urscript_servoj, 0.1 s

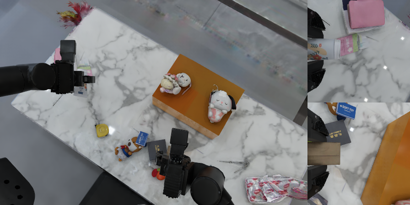R joints -30 -18 66 -102 -95 46 -74, 303 54 118, 31 14 -94, 41 -91 -1, 42. L joints -53 80 -94 -93 125 9 33, 357 514 98, 28 19 -94, 54 -84 -1, 41. Camera 185 57 1122, 24 16 -96, 55 -83 0
servoj([-0.5155, -0.3220, 1.1517, -1.7746, -1.6617, 0.7995, -1.2971]) # right
rq_move(125) # right
servoj([-0.9185, 1.3976, -1.6386, -1.6166, 2.1845, 0.1623, 0.5844]) # left
rq_move(128) # left

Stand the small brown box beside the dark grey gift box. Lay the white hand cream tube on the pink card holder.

servoj([-0.5023, -0.3356, 1.1318, -1.7633, -1.6534, 0.7627, -1.2945]) # right
rq_move(255) # right
servoj([-0.9383, 1.3747, -1.6279, -1.5011, 2.2037, 0.2299, 0.5319]) # left
rq_move(255) # left
